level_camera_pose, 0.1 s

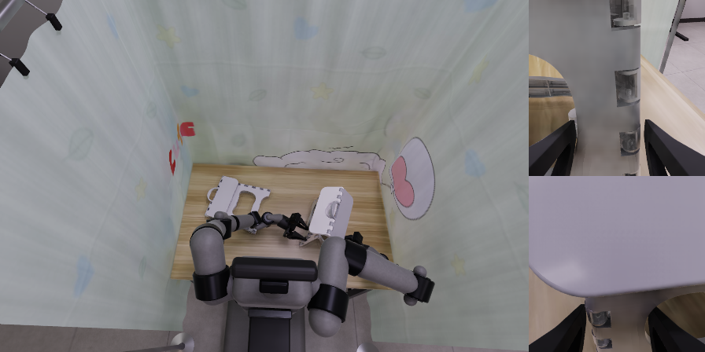R 325 1224 346, -88 31 36, 41 14 90, 43. L 201 1242 393, 88 20 -43, -42 -9 -90, 46. Camera 1350, 1 87 49, 100 -1 0
R581806337412531536541514590043 L550811348588520457458491410046

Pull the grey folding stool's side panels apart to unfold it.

R586806336413532537543514589037 L548813351589523460461490409040
